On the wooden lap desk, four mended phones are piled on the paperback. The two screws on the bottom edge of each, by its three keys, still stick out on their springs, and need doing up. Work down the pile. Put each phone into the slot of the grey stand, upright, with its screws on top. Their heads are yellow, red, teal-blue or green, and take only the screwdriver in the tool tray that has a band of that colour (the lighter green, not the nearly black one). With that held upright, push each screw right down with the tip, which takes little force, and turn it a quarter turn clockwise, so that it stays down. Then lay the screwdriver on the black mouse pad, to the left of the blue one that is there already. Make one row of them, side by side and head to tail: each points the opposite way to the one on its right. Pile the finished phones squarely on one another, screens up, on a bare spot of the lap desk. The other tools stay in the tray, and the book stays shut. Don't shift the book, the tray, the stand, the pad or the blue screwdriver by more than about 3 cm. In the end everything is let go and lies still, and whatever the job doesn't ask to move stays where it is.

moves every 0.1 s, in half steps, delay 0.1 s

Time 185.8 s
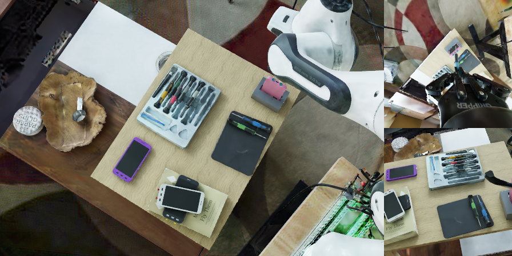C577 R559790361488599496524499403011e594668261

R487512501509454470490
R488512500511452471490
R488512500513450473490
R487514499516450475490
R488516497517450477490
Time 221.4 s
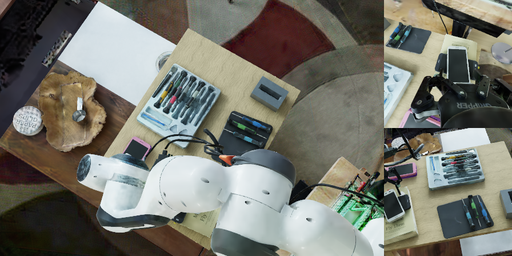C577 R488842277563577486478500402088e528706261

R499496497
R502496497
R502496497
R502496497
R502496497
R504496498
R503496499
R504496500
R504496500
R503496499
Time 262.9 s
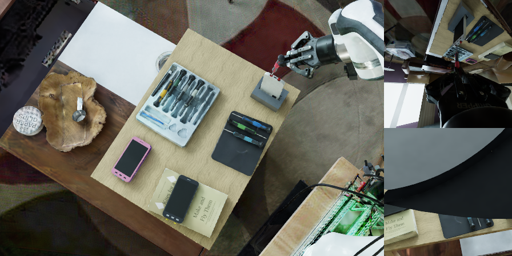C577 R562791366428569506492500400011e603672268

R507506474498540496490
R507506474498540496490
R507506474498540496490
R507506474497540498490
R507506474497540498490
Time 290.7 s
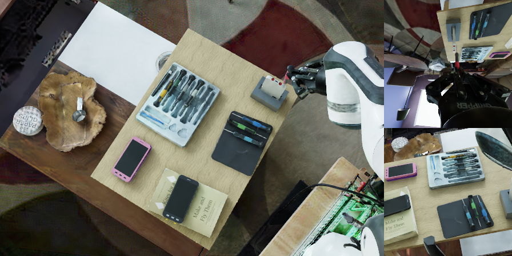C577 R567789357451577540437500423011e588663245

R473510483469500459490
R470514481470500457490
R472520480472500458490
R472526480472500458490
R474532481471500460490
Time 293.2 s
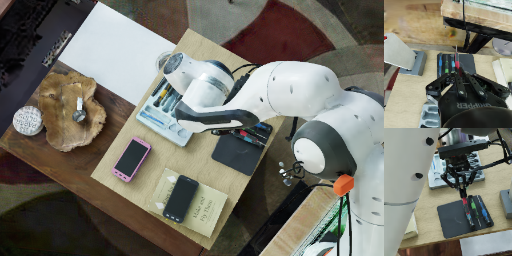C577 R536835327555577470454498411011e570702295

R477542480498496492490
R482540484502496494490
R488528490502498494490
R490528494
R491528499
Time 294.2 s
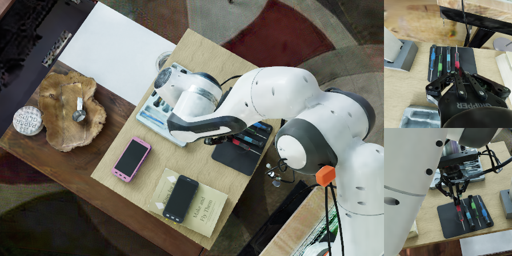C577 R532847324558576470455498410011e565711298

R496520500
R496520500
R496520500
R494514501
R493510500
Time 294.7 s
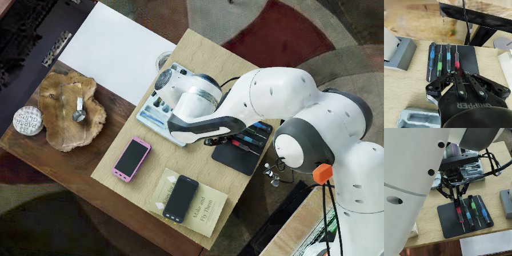C577 R532850324558576470455498411011e565713299

R493506500
R493506500
R496506500
R496506500
R496504500
R496504500
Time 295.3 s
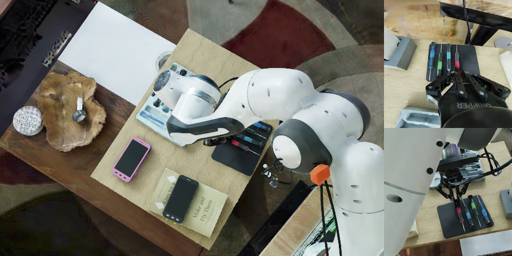C577 R531850324559575471456499410011e564714299

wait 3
R500502496
R500502496
R500502496
R500502496
R500502496
R500502496
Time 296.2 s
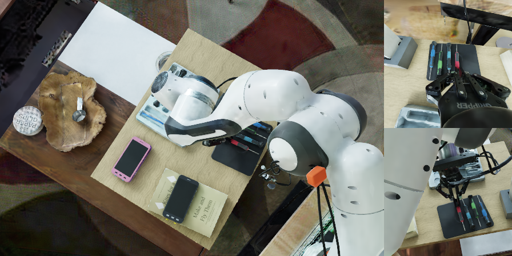C577 R531850324560575472456501410011e562714298

R500502496
R500502496
R500502496
R500502496499500502514
R500502496499500502509
R500502496499500502509
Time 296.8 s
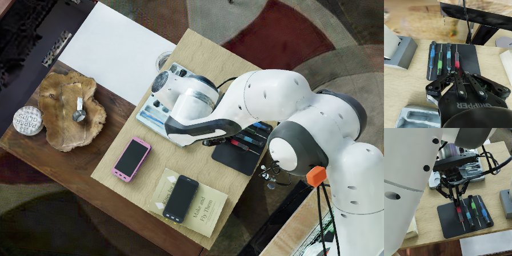C577 R531851324559575471456500410016e562714298

hold
R501490506
R501490506
R501490506
R501490506
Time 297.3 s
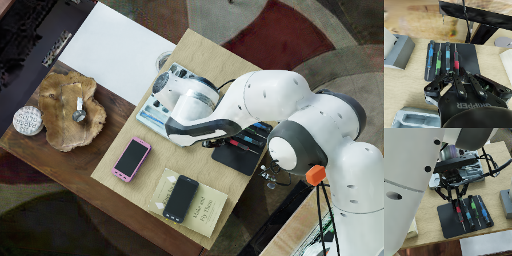C577 R531852323559575470456500410020e562715298

R500490504
R499490502
R498478499
R499468497
R508444503502492504500
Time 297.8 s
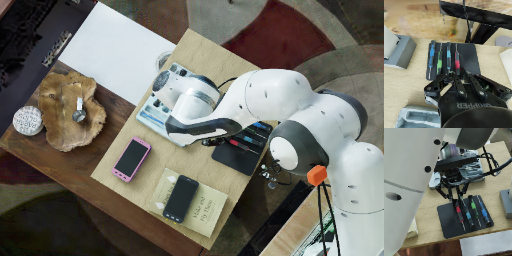C577 R530851324558576471455500410020e563713298

R517424506502488508500
R531414518507478519500
R541412529512470526500
R551420535513464532500
R558428535514460533500
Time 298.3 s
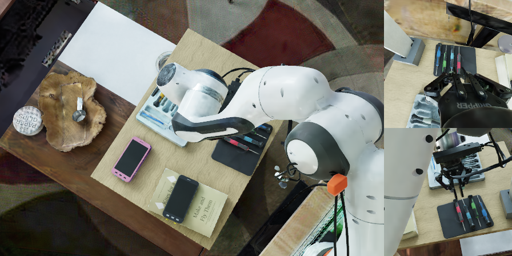C577 R531839329551583478463498407020e570701294

R559436533512458534500
R559442531512456534500
R554446530509456534500
R552448531509456534500
R549450531506458535500
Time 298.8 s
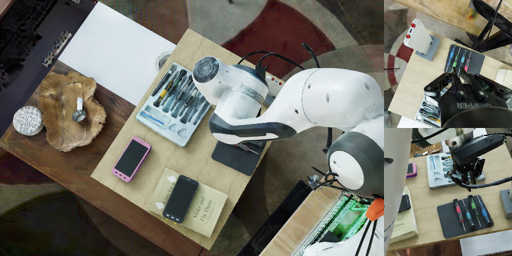C577 R538828338532595494486498401020e584685285

R546452532503458535500
R541454529501460536500e551458447
R538456529498460537500e550466456
R533458530497460538500
R532460532495460537500
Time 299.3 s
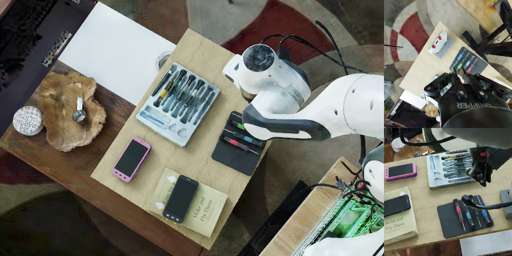C577 R547820346508600500510499401020e596677276

R529464533494460539500
R528468534492460538500
R522472536490460541500
R516476539486460541500
R514478542480460542500
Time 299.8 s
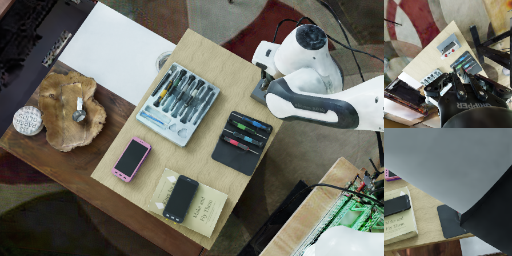C577 R555813352487599496533500406020e609677273

R509478546478460543500
R508480548475460546500
R508480548474460545500
R509484549471460545500
R509486549471460545500
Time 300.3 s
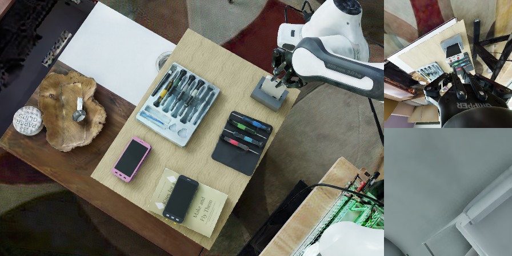C577 R562809358470593479555498416020e624687279

R511492550469462544500
R511498550469462542500
R511512550465462539500
R513526551463460536500
R508542543467466529500
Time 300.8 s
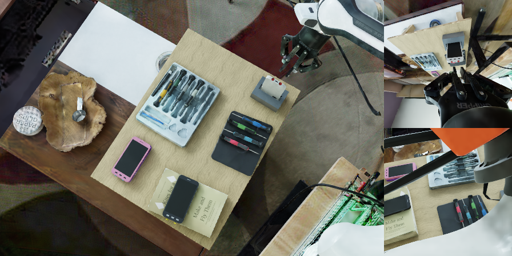C577 R568806365459580455573499432020e630705290

R503552535473474523500
R502554527479482518500
R509546520482484513500
R512534515487488509500
R512530510492490505500
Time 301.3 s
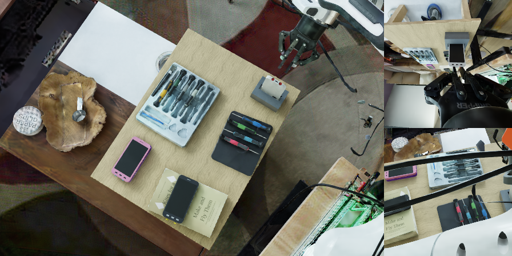C577 R568812369457567440581501442020e624724302

R512528508494492501500
R512530503496492500500
R513532499496492500500
R511534498496492500500
R510530495497492498500
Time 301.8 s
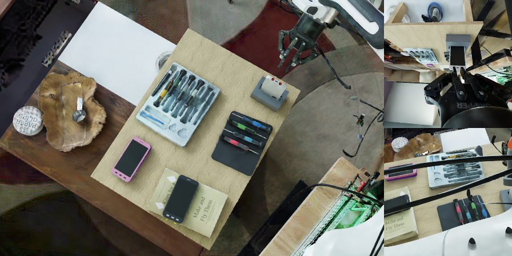C577 R568815371456565439582502443020e621730304

R510524495497492498500
R512518496497492498500
R512516496497494498500
R512516496497494498500
R512516496495494497500
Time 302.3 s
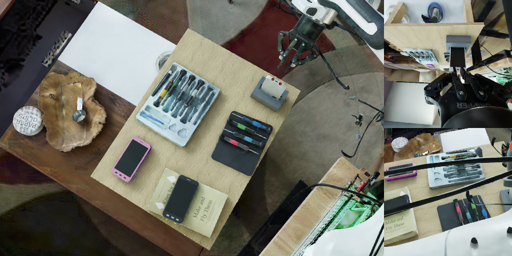C577 R568816371456565438582502443020e621732304

R509514496497494498500
R503512499
R502506501
hold
R502498501
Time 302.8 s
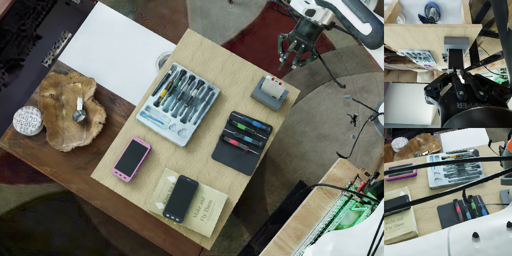C577 R569819370458564436584500445020e618734305

R503496499
hold
hold
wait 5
R499500494500500500540
R497502493500500500540
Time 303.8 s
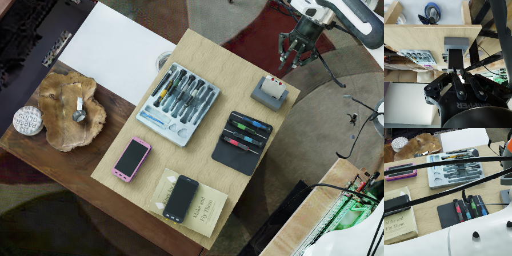C577 R569819371458564436584500445021e618734305

R495504492500500500540
R495504492500500500540
R497506493501500498540
R497506493501502498536
R497508493503502499527
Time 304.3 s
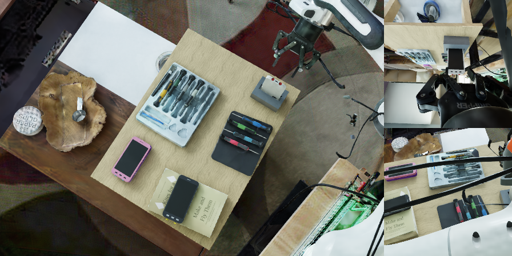C577 R569819369459564435584500446067e618734305

R496508495503502499517
R494512494503502499507
R490516494
R484530488
R484538485
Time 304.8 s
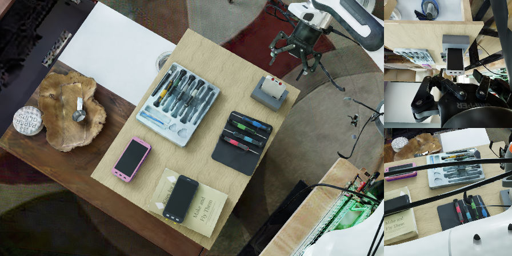C577 R568821367459563434585500447088e619734305

R485542483
R486538484
R489530491
R490524494504504498500
R492522495504506498500
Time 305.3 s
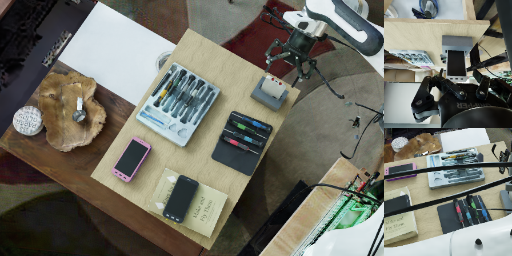C577 R566826363459563434585500447088e621734304

R492522495504506498500
R492522495502506497500
R492518497502504497500
R491518499502504497500
R489518498504504498500
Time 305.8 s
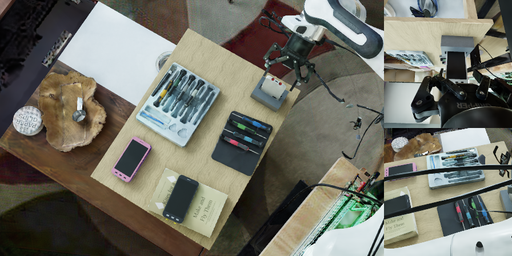C577 R565828361459562433585500447088e622734304

R490516501504506498500
R493514503504506498500
R495512504504506498500
R496510507502506497500
R496508507502506497500
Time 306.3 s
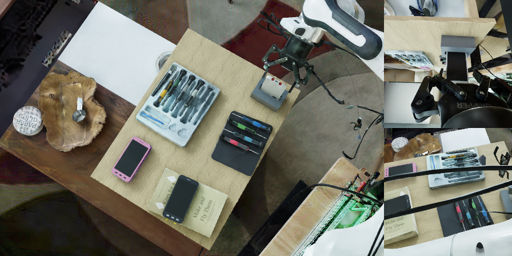C577 R564830361459562433585500447088e623734304

R496508507502506497500
R495508504502504497500
R496504502
R500502500
hold
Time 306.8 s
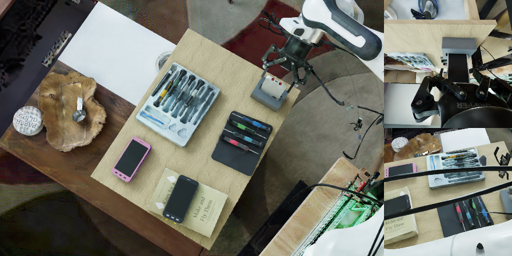C577 R563831361458563435584500446088e623734304

hold
hold
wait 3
R500498500500500500460
R500498500500500500460
R500500500500500500460
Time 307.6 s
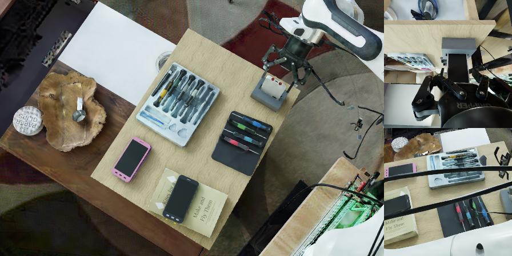C577 R564831361458564435584499445080e623734304

R500500500500500500460
R500500500500500500460
R500500500500500500460
R500500500500500500460
hold
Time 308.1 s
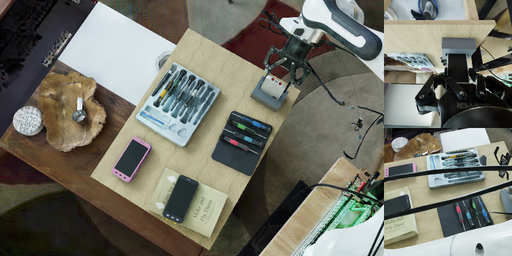C577 R564831361458564435584499445067e623733304

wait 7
R501486498
R505474496
R505450496
R502428497
R478418486507500497490
R457412475513500491490
R432434461520500487490
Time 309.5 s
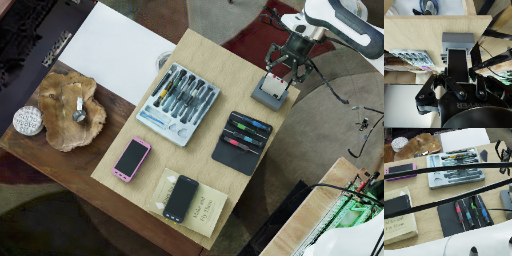C577 R563824362459566437584500445067e624728302

R419458448524500485490
R417478440526498481490
R445490448520498484490e489416469
R448494452520498484490e482422472
R446496458524500485490
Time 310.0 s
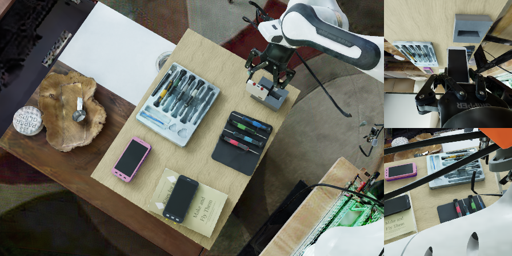C577 R548818354466577447584500446067e624712297

R433500460528500482490
R447496468521498485490
R442494468522498483490
R436496471525498483490
R424500470529500481490
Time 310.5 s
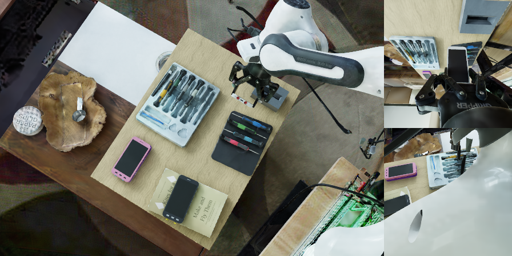C577 R537820347473587458584500446067e620702294

R437496476524498485490
R434496477525498483490
R433498479528500482490
R424502478531500482490
R439502485526500486490
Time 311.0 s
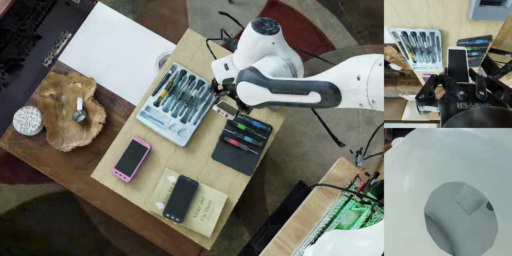C577 R524822340482594471584499446067e610695292

R434502484527500484490e414460483
R431502485528500482490e406462480
R421504483532500480490
R434498488526500486490
R430498486527500487490
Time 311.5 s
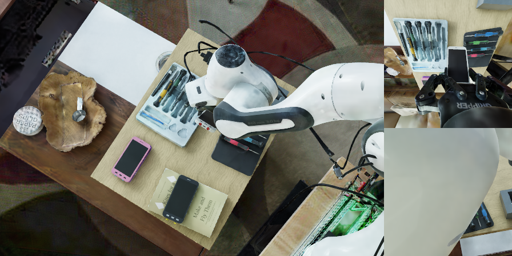C577 R512825333492598484585498447067e596690290

R428500487530500486490
R420506484532500483490
R430504486525500487490
R421502485526500488490
R416502491529500488490
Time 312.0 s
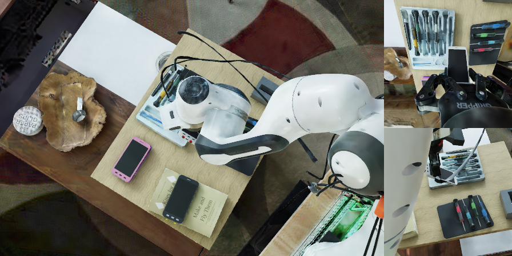C577 R501828326502600499585498447067e581687287

R407506490533500486490
R419504493525500490490
R417506489525500487490
R418510490527502484490
R409516487531502482490
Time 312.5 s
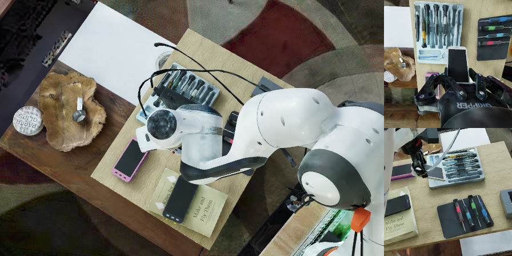C577 R489830320509599515586500448067e567688283

R421518490524502485490
R414522486524502485490
R412526486525502483490
R403532485528502482490
R415528488523502486490e411560479
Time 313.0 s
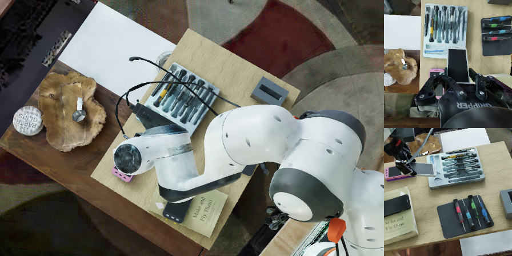C577 R478832315518594529586499449067e554692279

R413532484525502487490e406568473
R411532483527502484490
R404534479531502482490
R418530483525502487490
R420534484524504489490
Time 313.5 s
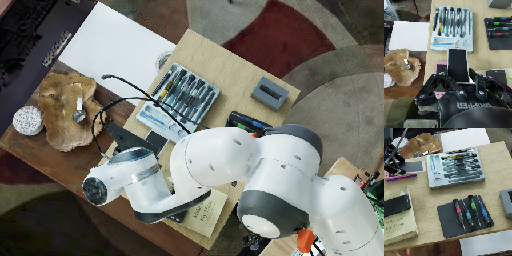C577 R465836309526587542586499450067e539701273

R428534490522504488490
R433532493522504488490
R442528494518504490490
R451532495514504493490
R461532499513504494490
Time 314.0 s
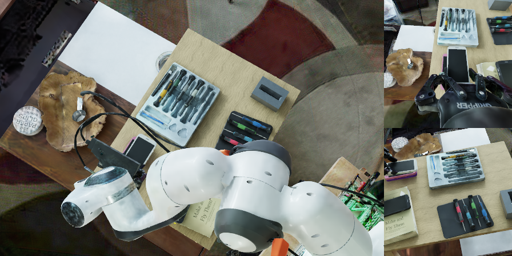C577 R456840305530581551586499450067e529711268

R470528502510504495490
R477526502509504494490
R482526503508504495490
R485522502508502495490
R485520502507502497490
